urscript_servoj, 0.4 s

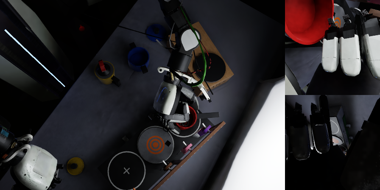R joints 11 -37 27 -38 -77 -52, 320 -281 200, -34 -4 -94, -93 -15 34, 90, tips 39 129 71, 43 9 79, 22 74 7, 36 73 -8, 46 74 -26. L joints 23 -74 95 93 -50 48, 575 108 116, 27 -1 -96, -5 -100 -1, 69, tips 45 -115 68, 45 -19 73, 24 -71 8, 36 -69 -6, 50 -67 -21. Camera 542 -80 833, -16 23 -96, 82 58 0
servoj([0.1973, -0.6517, 0.4760, -0.6556, -1.3355, -0.9059]) # right
rq_move(13) # right
set_thumb([0.039, 0.129, 0.071]) # right
set_index([0.043, 0.009, 0.079]) # right
set_middle([0.022, 0.074, 0.007]) # right
set_ring([0.036, 0.073, -0.008]) # right
set_little([0.046, 0.074, -0.026]) # right
servoj([0.4067, -1.2909, 1.6614, 1.6308, -0.8649, 0.8339]) # left
rq_move(72) # left
set_thumb([0.045, -0.115, 0.068]) # left
set_index([0.045, -0.019, 0.073]) # left
set_middle([0.024, -0.071, 0.008]) # left
set_ring([0.036, -0.069, -0.006]) # left
set_little([0.050, -0.067, -0.021]) # left

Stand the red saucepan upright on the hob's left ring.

servoj([0.1953, -0.6461, 0.4738, -0.6644, -1.3347, -0.9150]) # right
rq_move(0) # right
set_thumb([0.040, 0.129, 0.072]) # right
set_index([0.043, 0.010, 0.079]) # right
servoj([0.4306, -1.3093, 1.6903, 1.5972, -0.8771, 0.8625]) # left
rq_move(11) # left
